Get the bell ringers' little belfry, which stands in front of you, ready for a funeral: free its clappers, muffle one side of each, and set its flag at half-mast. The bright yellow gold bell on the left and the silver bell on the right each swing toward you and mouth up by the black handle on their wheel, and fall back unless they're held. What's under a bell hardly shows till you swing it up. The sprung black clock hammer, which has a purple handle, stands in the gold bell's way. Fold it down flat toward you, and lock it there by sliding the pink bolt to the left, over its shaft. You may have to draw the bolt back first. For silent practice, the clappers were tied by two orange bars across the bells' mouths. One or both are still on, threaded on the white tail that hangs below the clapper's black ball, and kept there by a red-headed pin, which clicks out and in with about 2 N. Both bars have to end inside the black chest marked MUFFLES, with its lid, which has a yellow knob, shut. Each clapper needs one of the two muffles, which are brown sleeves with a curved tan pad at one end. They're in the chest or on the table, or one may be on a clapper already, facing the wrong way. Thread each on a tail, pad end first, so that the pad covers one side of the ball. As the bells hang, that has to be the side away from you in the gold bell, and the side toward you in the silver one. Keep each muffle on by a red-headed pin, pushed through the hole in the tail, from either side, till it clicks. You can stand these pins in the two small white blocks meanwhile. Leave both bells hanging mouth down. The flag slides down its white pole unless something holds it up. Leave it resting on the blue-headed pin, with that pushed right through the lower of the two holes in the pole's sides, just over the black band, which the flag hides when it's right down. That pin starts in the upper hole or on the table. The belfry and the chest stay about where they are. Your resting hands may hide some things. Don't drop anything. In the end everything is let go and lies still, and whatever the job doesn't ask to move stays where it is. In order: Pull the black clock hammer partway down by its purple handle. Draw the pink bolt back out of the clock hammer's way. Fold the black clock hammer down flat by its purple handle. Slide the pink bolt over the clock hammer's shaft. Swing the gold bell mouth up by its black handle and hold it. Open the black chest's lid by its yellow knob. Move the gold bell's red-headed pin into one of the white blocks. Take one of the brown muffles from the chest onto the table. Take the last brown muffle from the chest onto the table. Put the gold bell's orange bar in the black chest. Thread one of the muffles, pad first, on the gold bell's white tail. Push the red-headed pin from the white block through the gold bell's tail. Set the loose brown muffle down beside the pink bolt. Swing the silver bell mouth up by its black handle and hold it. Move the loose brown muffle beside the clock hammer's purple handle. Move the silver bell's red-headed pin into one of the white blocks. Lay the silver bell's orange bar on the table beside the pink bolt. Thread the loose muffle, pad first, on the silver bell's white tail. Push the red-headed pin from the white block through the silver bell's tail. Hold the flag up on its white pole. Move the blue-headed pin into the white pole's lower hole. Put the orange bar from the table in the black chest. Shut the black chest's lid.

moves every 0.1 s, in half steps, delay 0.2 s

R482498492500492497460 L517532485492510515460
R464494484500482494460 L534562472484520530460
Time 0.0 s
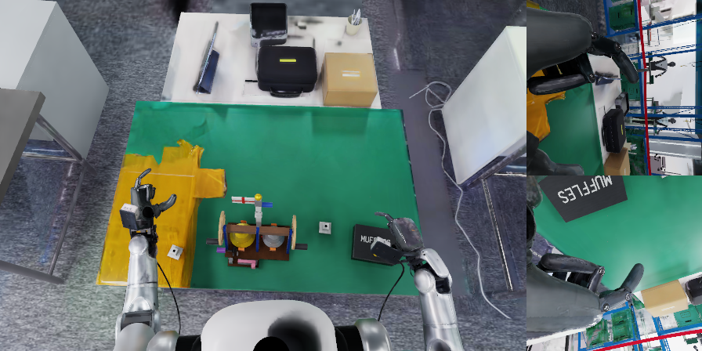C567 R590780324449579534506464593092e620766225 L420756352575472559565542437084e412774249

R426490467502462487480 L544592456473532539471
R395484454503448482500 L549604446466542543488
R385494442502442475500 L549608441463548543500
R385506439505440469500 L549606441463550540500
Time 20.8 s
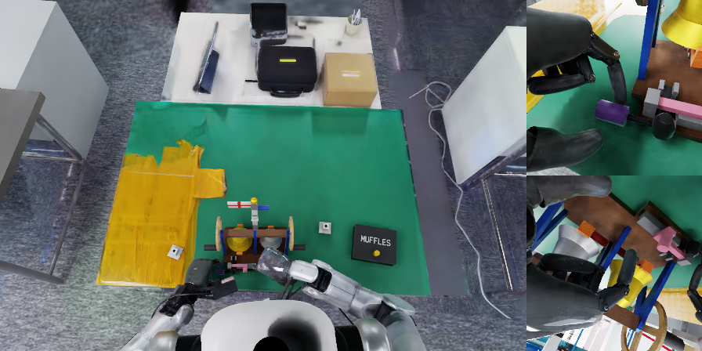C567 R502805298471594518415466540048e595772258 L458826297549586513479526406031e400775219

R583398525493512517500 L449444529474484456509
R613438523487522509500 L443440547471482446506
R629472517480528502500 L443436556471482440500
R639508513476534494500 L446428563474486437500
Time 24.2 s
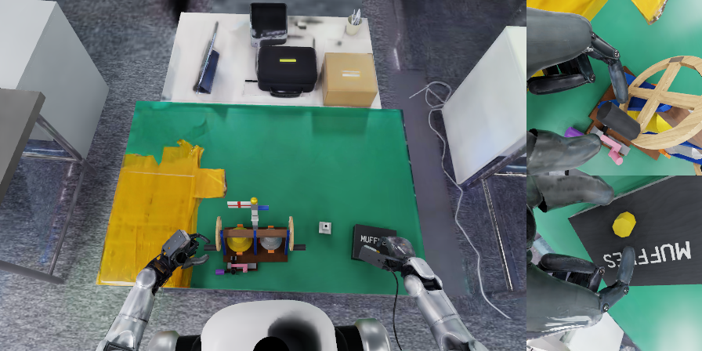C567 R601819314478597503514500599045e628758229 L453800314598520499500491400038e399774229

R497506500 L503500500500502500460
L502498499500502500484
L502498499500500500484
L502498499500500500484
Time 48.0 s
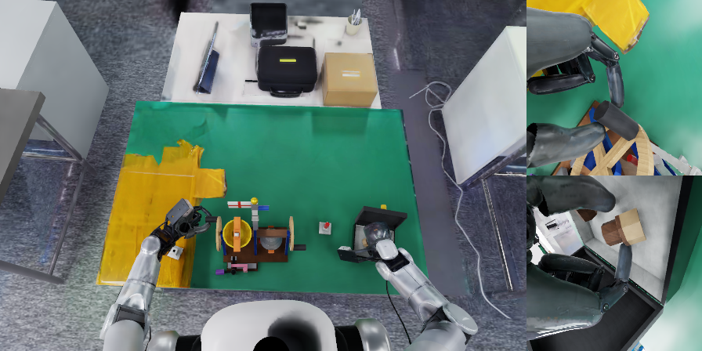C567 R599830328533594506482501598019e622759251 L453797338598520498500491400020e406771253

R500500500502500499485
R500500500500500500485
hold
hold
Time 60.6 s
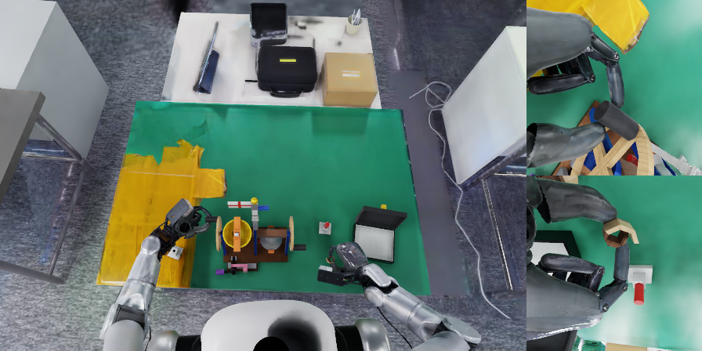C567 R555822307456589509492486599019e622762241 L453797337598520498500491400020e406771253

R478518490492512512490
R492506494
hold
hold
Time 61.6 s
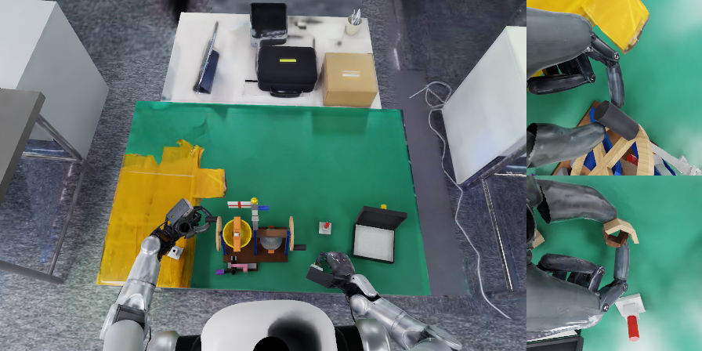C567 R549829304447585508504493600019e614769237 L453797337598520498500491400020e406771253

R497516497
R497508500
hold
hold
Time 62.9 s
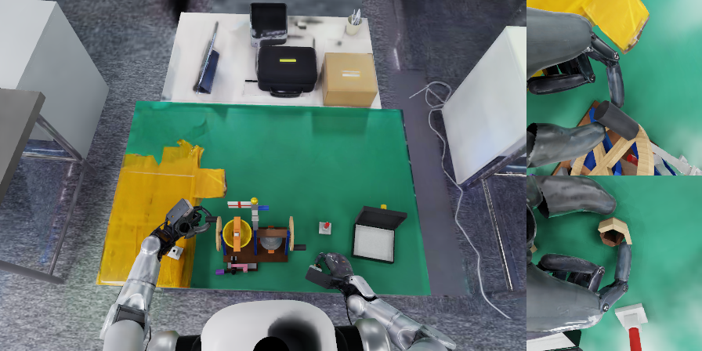C567 R548832304447584508504493600031e613770237 L453797337598520498500491400020e406771253

R517472498
R523454496502494499500
R522440494502488496500
R495416491508466491505
R467398489514444485505
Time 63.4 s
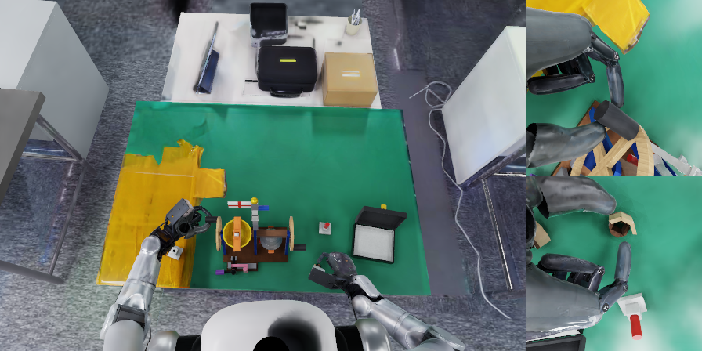C567 R550821302448585504496493600031e620764239 L453797337598520498500491400020e406771253

R457392490520434480500
R458396489523432477500
R439406506528434481500
R422412523532436485500
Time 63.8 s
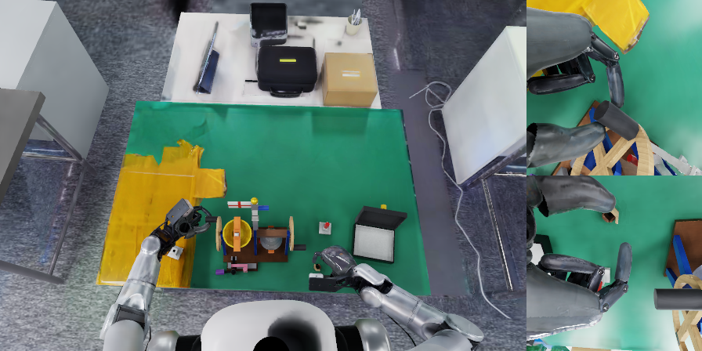C567 R542803298460591493454486588033e624758248 L453797337598520498500491400020e406771253

R398420529533438492500
R385428530533438495500
R375440527535442491500
R373442529542444487500
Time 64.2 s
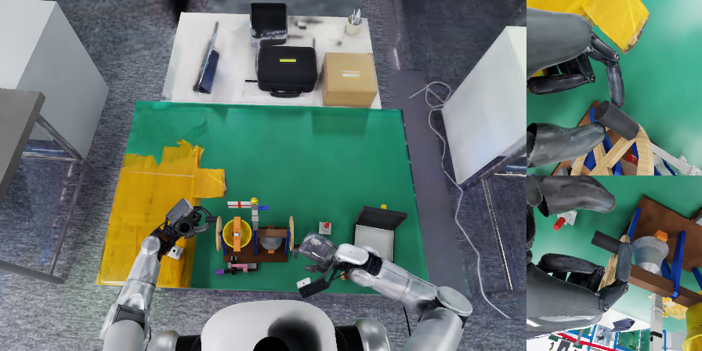C567 R521787303472596500416475548033e612754269 L453797337598520498500491400020e406771253

R372444530549452483500
R374446536554460479500
R379446535555468481500e374462560
R381444538558476484500e376466540
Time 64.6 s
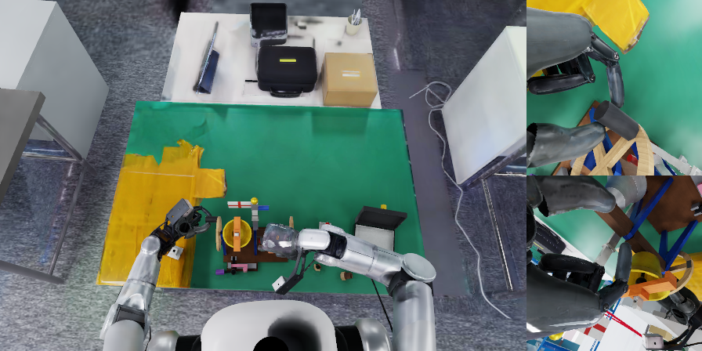C567 R496777310482594527403478510033e590748286 L453797337598520498500491400020e406771253

R408456522540484491500
R437470513527490495500
R474488510513496497500
R491494502e489506496
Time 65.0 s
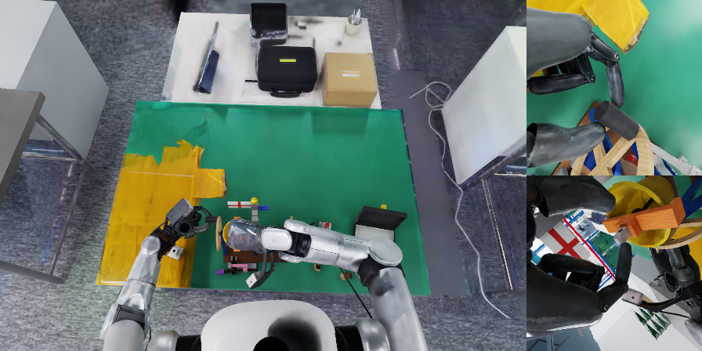C567 R480770315484586549401484496033e575743292 L453797337598520498500491400020e406771253

Re498510494
hold
hold
hold
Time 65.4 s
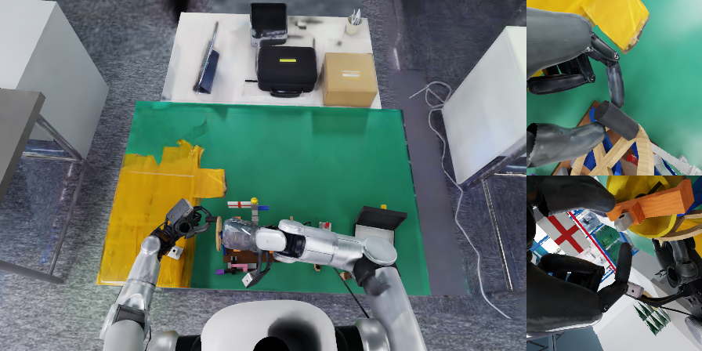C567 R479770315484585551401485495034e572743292 L453797337598520498500491400020e406771253

R500514506
R498528513
R496538517
R496538517e487526485
R498532515e487524485
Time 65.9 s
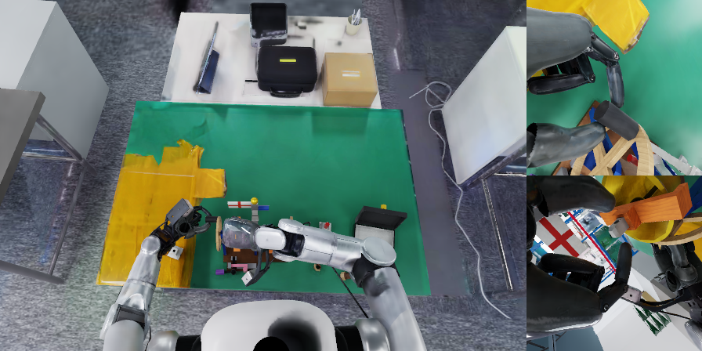C567 R479774318484585551401484495034e571745291 L453797337598520498500491400020e406771253

R495524510
R497512505
R498504501
R500502500500500500464
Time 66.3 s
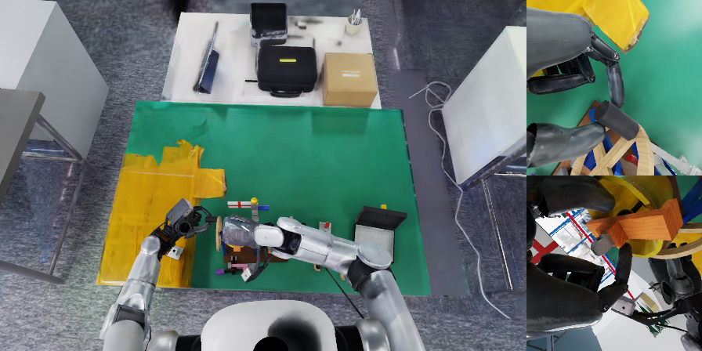C567 R478779320484585550401484495034e569747289 L453797337598520498500491400020e406771253

R500500500500500500464
R500500500500498500485
R500500500500498500485
R500500500500500500485
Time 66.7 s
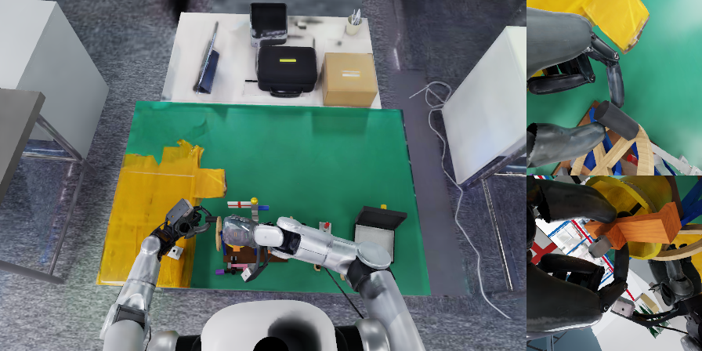C567 R478779320484585550401485495019e569747289 L453797337598520498500491400020e406771253

hold
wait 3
R500490497
R499480496
R499474493
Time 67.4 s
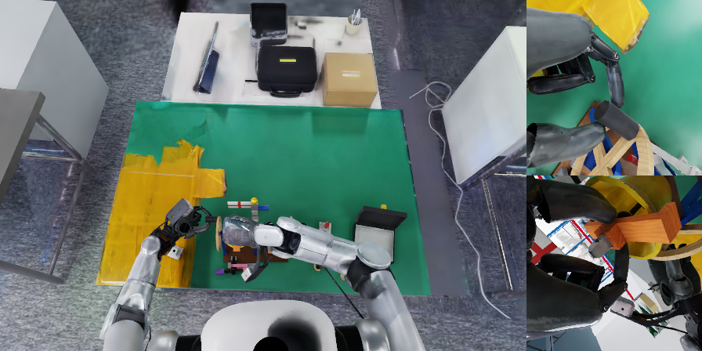C567 R478778320485585550401485495019e569747290 L453797337598520498500491400020e406771253

R499470493
R499464493
R499458493
R514458488500502503490
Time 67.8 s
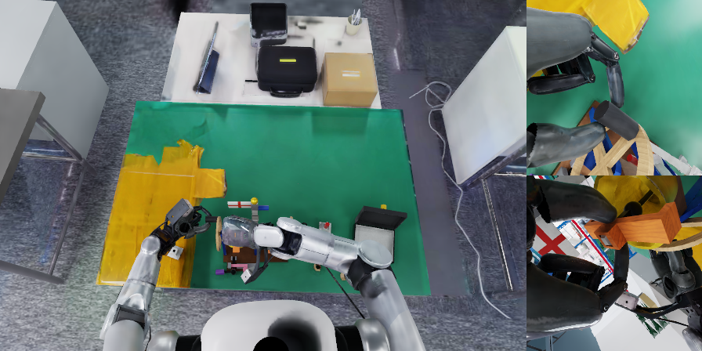C567 R478773318485585550401485495019e570746290 L453797337598520498500491400020e406771253

R528462486498506504490
R576488492492520507490
R612510492485530510490
R634530504485538508490
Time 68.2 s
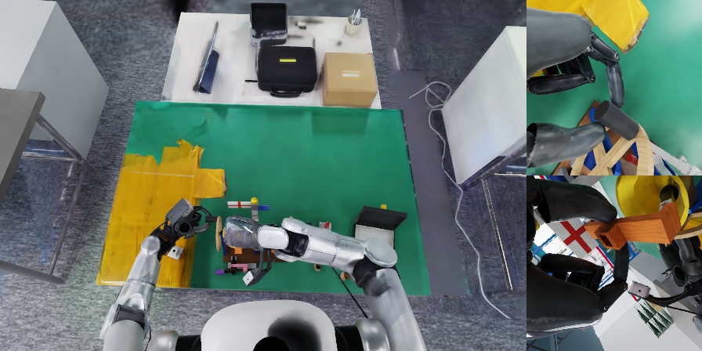C567 R484766315484586549402482501019e577747289 L453797337598520498500491400020e406771253

R635534514488544508490
R632540520488548505490
R630548521489550502490
R628552521487550501490
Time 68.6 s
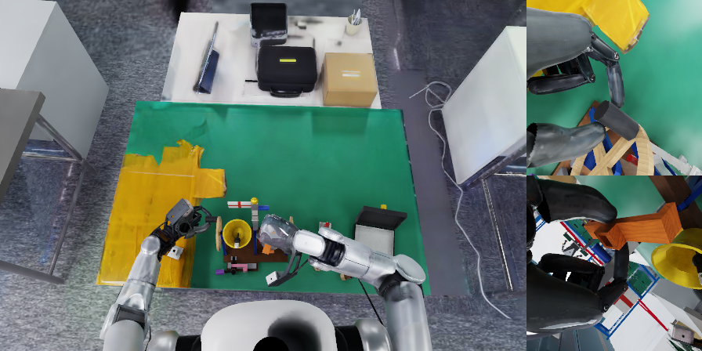C567 R511772317494589544408477533019e596756278 L453797337598520498500491400020e406771253

R628556518486552499490
R624560514486552499490
R621566508487550501490
R622568505486550502490
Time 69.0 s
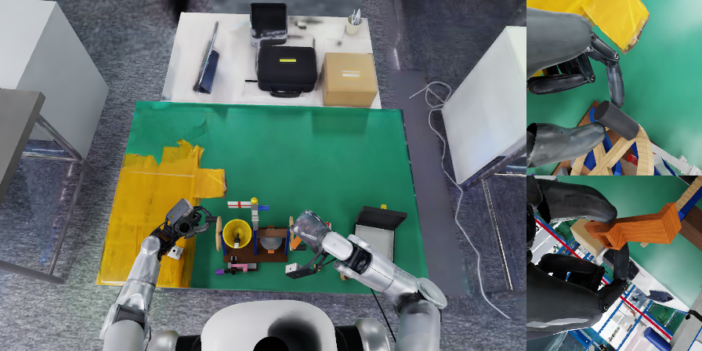C567 R539784322509593535430481569019e609762262 L453797337598520498500491400020e406771253

R623570504486552502490
R620568506489552502490
R620568506490552504490
R621566513495552504490
